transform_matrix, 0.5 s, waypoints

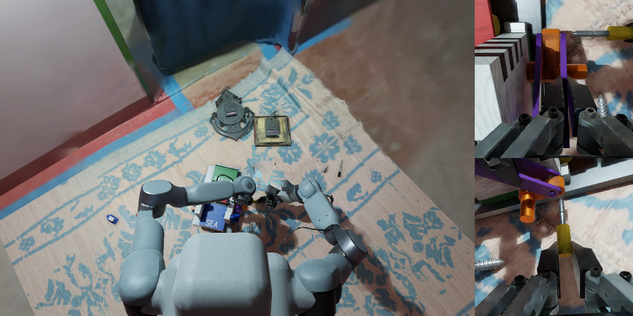R 372 -119 45, -3 73 -68, 93 -22 -28, 12. L 352 -43 77, -2 1 -100, -23 -97 0, 5. Camera 48 -24 1555, 35 0 -94, 0 -100 0
right matrix: 0.357 0.933 -0.030 0.372 0.644 -0.223 0.732 -0.119 0.677 -0.281 -0.681 0.045; gripper: 0.012
left matrix: 0.972 -0.233 -0.024 0.352 -0.233 -0.972 0.007 -0.043 -0.025 -0.001 -1.000 0.077; gripper: 0.005

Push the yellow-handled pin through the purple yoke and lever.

right matrix: 0.358 0.933 -0.029 0.372 0.644 -0.224 0.732 -0.119 0.676 -0.281 -0.681 0.045; gripper: 0.000
left matrix: 0.972 -0.234 -0.024 0.357 -0.234 -0.972 0.008 -0.043 -0.026 -0.002 -1.000 0.071; gripper: 0.000
